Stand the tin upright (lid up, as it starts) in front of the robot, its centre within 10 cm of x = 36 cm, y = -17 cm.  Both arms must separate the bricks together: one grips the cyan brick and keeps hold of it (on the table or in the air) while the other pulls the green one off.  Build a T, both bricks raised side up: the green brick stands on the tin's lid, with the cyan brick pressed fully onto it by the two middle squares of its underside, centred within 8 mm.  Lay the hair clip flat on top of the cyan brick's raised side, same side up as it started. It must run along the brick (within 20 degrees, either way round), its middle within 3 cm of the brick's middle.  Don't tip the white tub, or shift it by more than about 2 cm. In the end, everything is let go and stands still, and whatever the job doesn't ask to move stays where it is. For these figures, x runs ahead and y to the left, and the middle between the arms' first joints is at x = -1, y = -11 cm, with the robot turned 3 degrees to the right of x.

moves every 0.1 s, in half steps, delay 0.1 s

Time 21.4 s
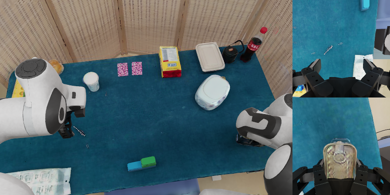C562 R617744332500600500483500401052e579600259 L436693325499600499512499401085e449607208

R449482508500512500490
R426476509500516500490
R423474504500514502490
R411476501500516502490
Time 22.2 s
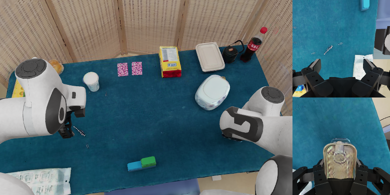C562 R597742337502600500467501406052e575600256 L436693325499600499512499401085e449607208

R416490495499518504490
R404490498499520504490
R422490496500514502490
R420490496500516502490
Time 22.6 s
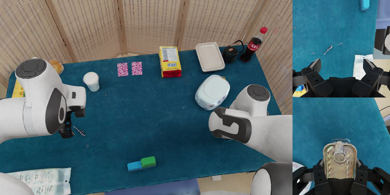C562 R586742339501600500459501409052e573599256 L436693325499600499512499401085e449607208

R418492496500518502490
R407492498500522502490
R428492495500516502490
R426492497498516502490
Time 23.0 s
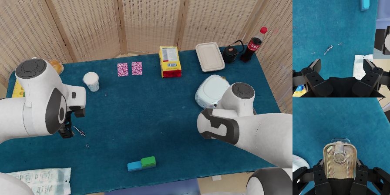C562 R576741341501600500451501413052e571599256 L436693325499600499512499401085e449607208

R423492500498518502490
R411492505498520502490
R429492503498514502490
R427494507498516502490
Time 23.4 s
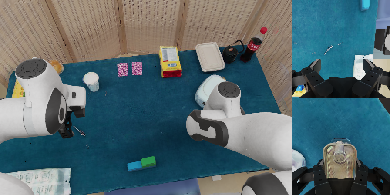C562 R565741341500600501444501417052e569599256 L436693325499600499512499401085e449607208

R422496508498518502490
R412498511496522501490
R431498507496516499490
R426500509496516499490
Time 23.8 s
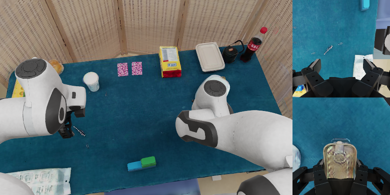C562 R552740343500600502435501424052e567600258 L436693325499600499512499401085e449607208

R424500510496518501490
R412500511496520501490
R433498508496516501490
R428500509496516499490
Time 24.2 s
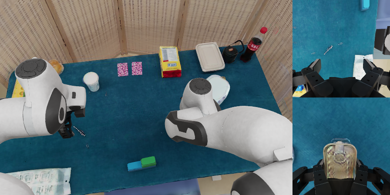C562 R541741345500600502429501430052e565600262 L436693325499600499512499401085e449607208

R424502510494518499490
R414502511494520499490
R434502508494514499490
R432508509496516499490
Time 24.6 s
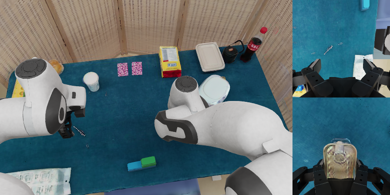C562 R529741347499600502423500437052e563601266 L436693325499600499512499401085e449607208

R432514511496518498490
R426518515496518498490
R424536514496516498490
R430550515496516498490
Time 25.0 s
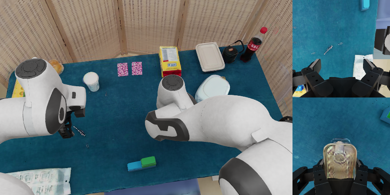C562 R518743348499600501417499444052e560602273 L436693325499600499512499401085e449607208

R452558512498510498490
R474560511498506498490
R491552509
R501540510
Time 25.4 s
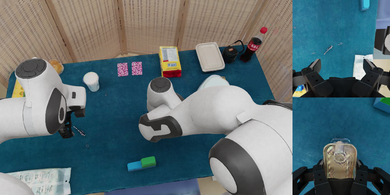C562 R512751348499600499414498448052e558605282 L436693325499600499512499401085e449607208

R505530511
R507522511
R507512509
R505506507
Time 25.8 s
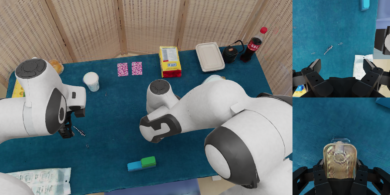C562 R512755349498600499414498449052e557607286 L436693325499600499512499401085e449607208

R505504505502498496533
R505504505502498496533
R507502505502498496533
R508504503502498496525
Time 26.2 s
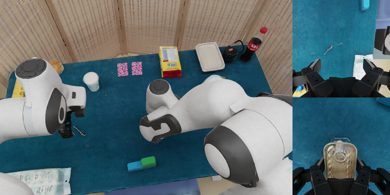C562 R511755349499600499414498449064e557607287 L436693325499600499512499401085e449607208

R508506499500498498516
R506506497500498498507
R504504497
R502504496
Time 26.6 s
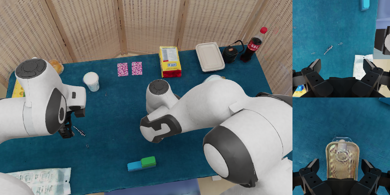C562 R512755350500600500415500448085e556607287 L436693325499600499512499401085e449607208

R502502496
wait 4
R502486498
R502474500
R500444500
R502414498
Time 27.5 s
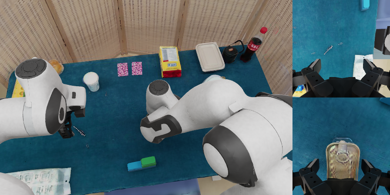C562 R512755350500600500415500448085e557607286 L436693325499600499512499401085e449607208

R503406494
R499396478498486500500
R497396461498474500500
R500416456496474499500
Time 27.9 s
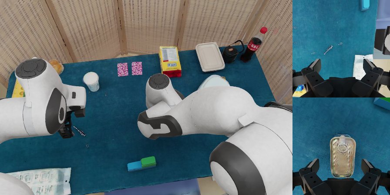C562 R511744351500600501415500447085e558604277 L436693325499600499512499401085e449607208

R499436441496466499500 L506506499501502496500
R499454431496458499500 L510512497501504494500
R496470423496450499500 L527528493502510482500
R494476419496446499500 L541544491504516472500
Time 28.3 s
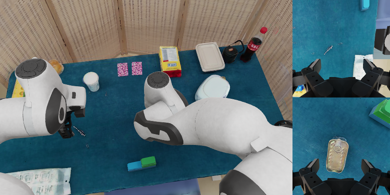C562 R510735344500600501427501431085e560601265 L436694324500600498511498401085e449607208

R495480417498446500500 L558562487503520464500
R495480417498446500500 L567572484503522458500
R496480419498446500500 L573578483504524456500
R496478419498446500500 L572578485502526454500
